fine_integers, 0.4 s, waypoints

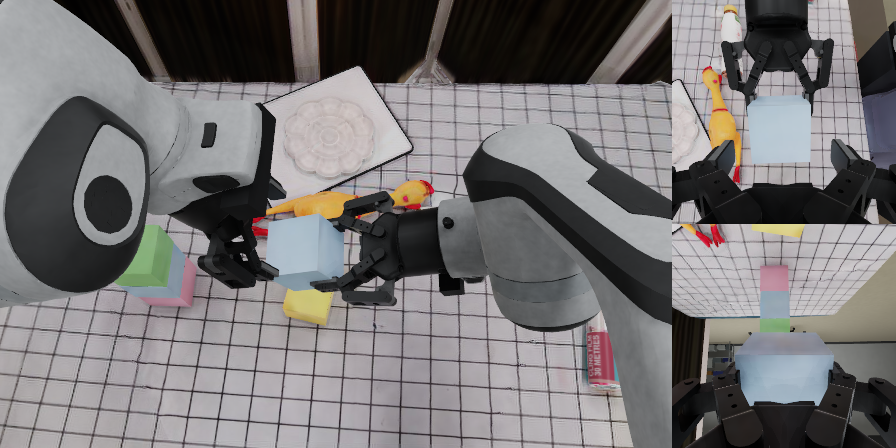R 439 10 265, -2 90 -44, -100 -1 1, 61. L 437 64 347, -2 -42 -91, -100 1 2, 85. Camera 250 -5 857, 36 0 -93, 3 -100 1
43908,1037,26462,-15439,15420,9756,6117,43714,6443,34713,19624,-19799,4204,8499

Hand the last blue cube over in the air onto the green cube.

43968,1024,26840,-15306,15178,9787,2104,43953,6572,33996,19914,-19702,4377,8500
